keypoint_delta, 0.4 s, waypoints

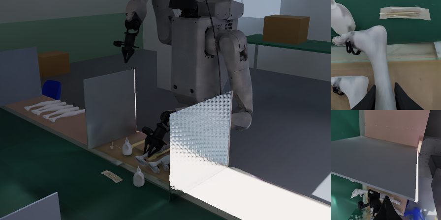R -220 436 1997, -18 95 -24, 59 30 75, 0. L -89 813 1596, -49 68 -54, -73 2 69, 23. Camera 868, 0 34 94, 100 0 0

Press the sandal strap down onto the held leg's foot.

R507494478508502500506501502 L508493510508495489472495518
